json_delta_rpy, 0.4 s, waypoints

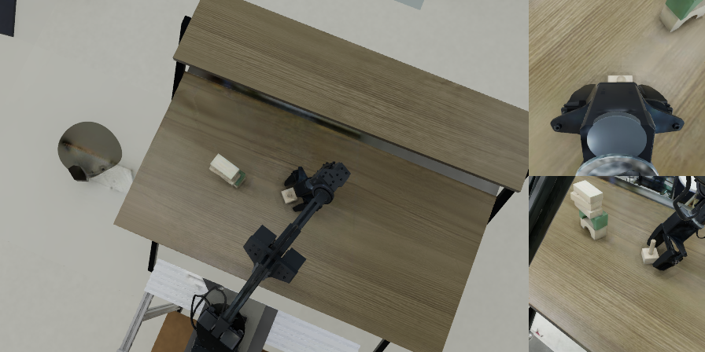R 332 -47 19, -36 43 -83, 76 65 1, 51. Camera 125 -51 1330, 17 7 -98, 36 -93 0

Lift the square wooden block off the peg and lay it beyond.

{"arm": {"position": {"x": 0.0, "y": 0.4, "z": 2.7}, "rotation": {"roll": 0.3, "pitch": 1.0, "yaw": 0.8}}}
